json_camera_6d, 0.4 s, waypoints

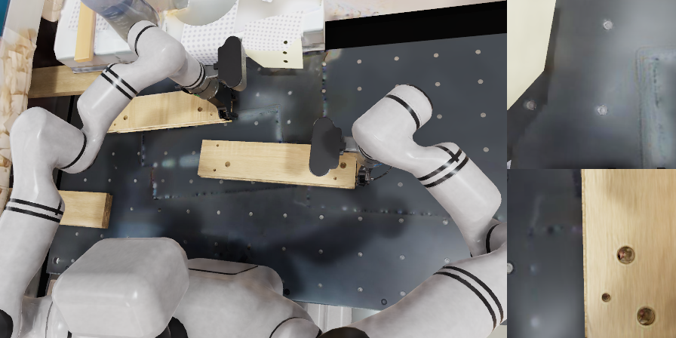R 237 -2 713, 20 19 96, 12 -98 17, 49. L -52 -159 824, 32 11 94, 3 99 -12, 40. Camera 752, -26 -19 -95
{"right": {"position": [0.237, -0.002, 0.713], "rotation": [-0.973, -0.080, 0.216, 0.119, -0.978, 0.172], "gripper": 0.049}, "left": {"position": [-0.052, -0.159, 0.824], "rotation": [0.948, -0.071, -0.311, 0.034, 0.992, -0.123], "gripper": 0.040}}

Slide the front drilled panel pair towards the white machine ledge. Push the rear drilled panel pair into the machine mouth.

{"right": {"position": [0.136, -0.012, 0.743], "rotation": [-0.977, -0.041, 0.207, 0.078, -0.981, 0.178], "gripper": 0.050}, "left": {"position": [-0.161, -0.145, 0.852], "rotation": [0.978, -0.025, -0.206, -0.016, 0.981, -0.192], "gripper": 0.039}}
